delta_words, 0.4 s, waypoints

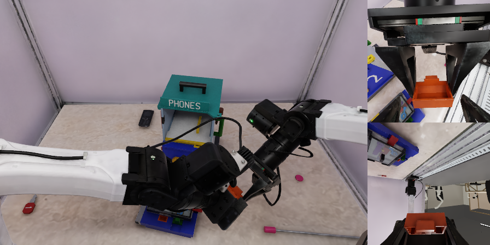R 120 472 314, -70 55 -45, 56 4 -83, 50. L 99 462 302, 59 68 43, 56 5 -83, 84. Camera 664, 0 65 76, 100 0 0

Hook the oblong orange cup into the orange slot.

R down 1 tipaway 0 close 41 L tipright 1 close 3
